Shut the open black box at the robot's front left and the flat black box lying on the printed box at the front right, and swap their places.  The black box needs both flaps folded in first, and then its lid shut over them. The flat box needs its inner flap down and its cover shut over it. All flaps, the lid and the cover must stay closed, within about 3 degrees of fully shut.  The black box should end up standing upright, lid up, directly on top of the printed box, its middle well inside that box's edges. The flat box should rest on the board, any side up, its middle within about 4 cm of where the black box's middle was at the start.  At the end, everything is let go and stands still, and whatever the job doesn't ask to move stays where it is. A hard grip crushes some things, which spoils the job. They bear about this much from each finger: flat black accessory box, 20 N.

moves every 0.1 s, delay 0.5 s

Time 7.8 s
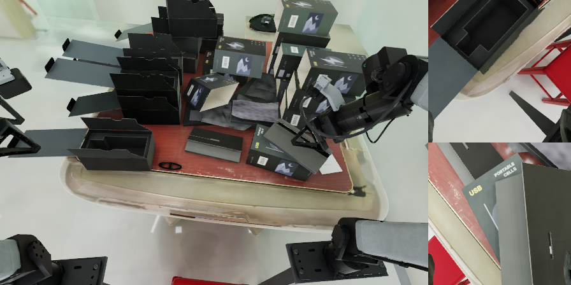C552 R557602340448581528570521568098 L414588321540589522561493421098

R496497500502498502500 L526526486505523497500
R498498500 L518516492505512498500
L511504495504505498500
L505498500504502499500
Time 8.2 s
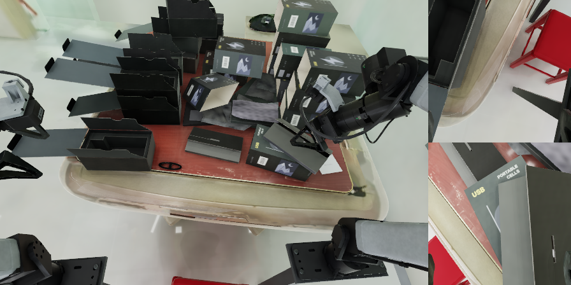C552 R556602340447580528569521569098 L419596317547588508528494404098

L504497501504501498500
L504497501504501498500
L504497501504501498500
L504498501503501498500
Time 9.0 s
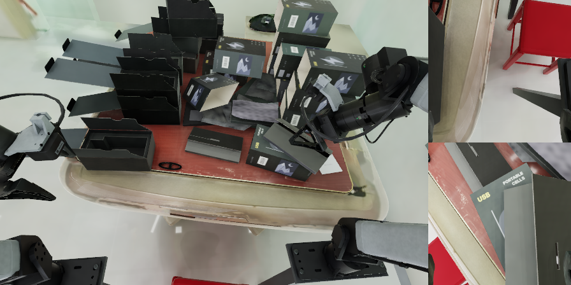C552 R555601340445578529567521571098 L426604311550586497503495400098

hold
hold
R500507500 L501513503
R500514500 L502526506501500500500
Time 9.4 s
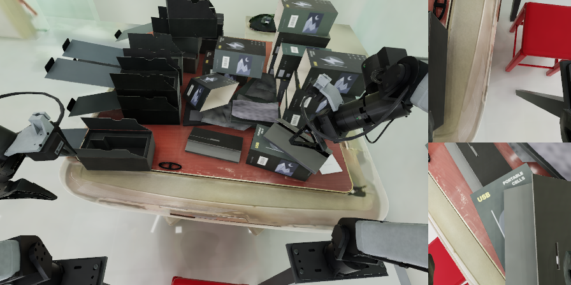C552 R555601340445578529567521571098 L427604312551586499502497400098

R499520499 L502527515
R499521498 L502520523498498499500
R499521498 L501513532496497499500
R498521498 L500508535495497499500
R498519498 L498509536497496500500
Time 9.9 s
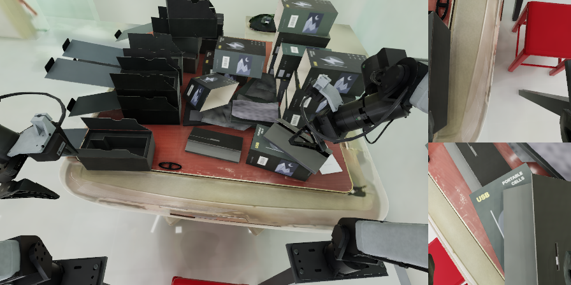C552 R555602341445578529567521571098 L427606313551586501502500400098

R498518498499501500500 L496513534499496500500
R499517499 L497519524498496500500
R499515499 L497522519498497500500
R499515498497501500500 L501503518502497500500
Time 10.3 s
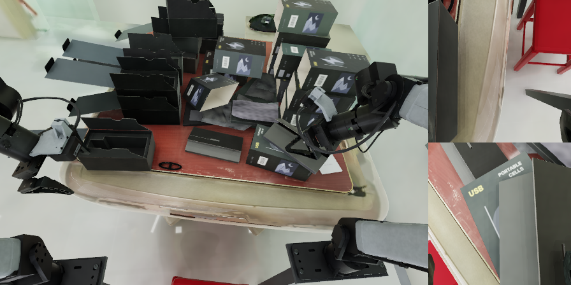C552 R555609341445578530567520571098 L428614320551586500499501400098

R499515499497501500500 L505485516504496499500
R499512499497501500500 L507469519508495499500
R499508498496501500500 L507456526512494500500
R499507498496501500500 L504452531510495500500
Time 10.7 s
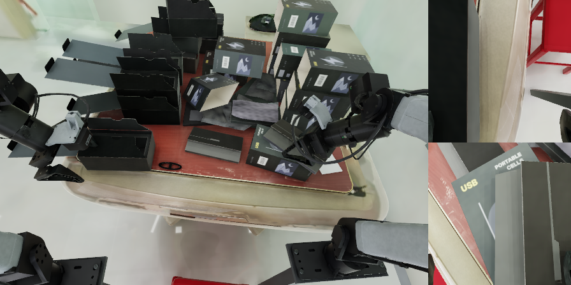C552 R554615340445578531567518572098 L427620331551586502500502400098

R499507498496501500500 L502456532505496499500
R500502498496501500500 L500475534501496499500
R500497498496501500500 L499495537499497499500
R500492498496501500500 L499515524497497499500
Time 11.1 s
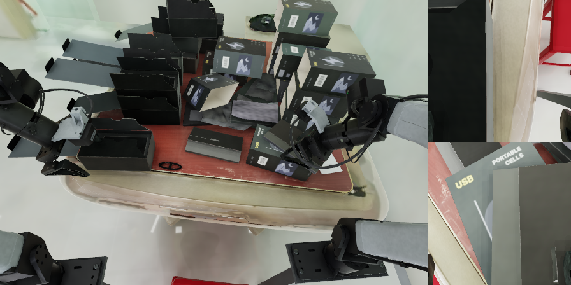C552 R554617341445577532567518572098 L429617334551586506501506400098

R501486500 L498523514497497500500
R507480509 L498524501498497500500
R513474518 L499528490495497499500
R519475528504501500500 L499523480495498499500
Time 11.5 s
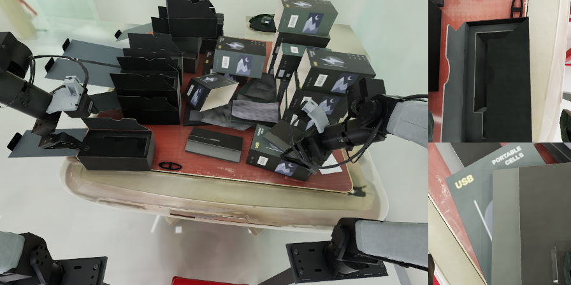C552 R554617341445577531567518572098 L430604344551585515503516401098

R523478530504500500500 L499513475497498500500
R520490526504499500500 L499512477
R516498523504498500500 L497514482
R509505515504498500500 L496521489
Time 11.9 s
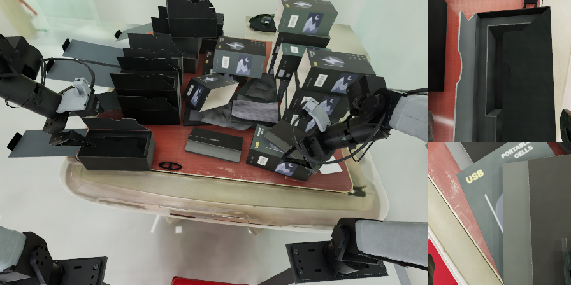C552 R555613340445579526567524570098 L430612348551585515503516401098

R506506513505499500500 L495524492
R503502509504499500500 L496503496
R502502503 L496484497
R501502501 L483472501500494497500
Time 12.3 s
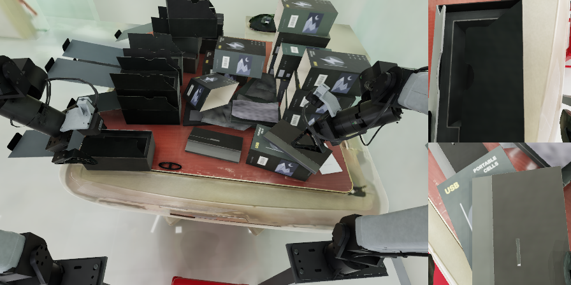C552 R561611346445579527568524569098 L431617340551585513503513401098

R502501501 L470464509504490495500
R501501501 L452471512506485492500
R501501501 L443479511506482489500
L438486510505481487500
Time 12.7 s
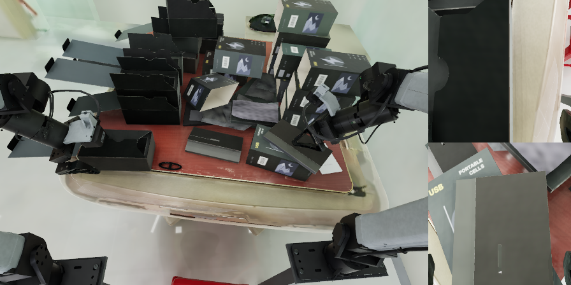C552 R562613349446579529567520571098 L432622337552585512503512401098

L438490509504482486500
L437491509505482486500
L436490510506481486500
L436490509506481486500
